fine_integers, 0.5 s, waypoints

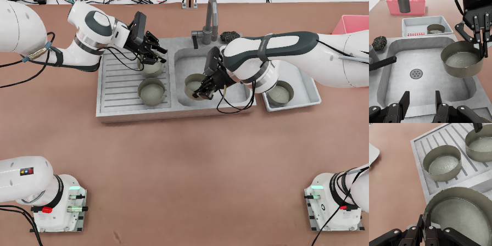R 353 -8 182, -9 68 -73, 94 -18 -29, 8. L 510 121 210, -5 -79 -62, -100 5 1, 43. Camera -99 33 1037, 36 1 -93, 0 -100 -1
35307,-754,18179,-19625,-14444,-4652,768,50959,12127,21004,16300,-17115,7834,4265

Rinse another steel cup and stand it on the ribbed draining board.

34201,2337,17180,-19041,-17672,-6416,0,45039,6362,20997,16470,-17351,7732,4268
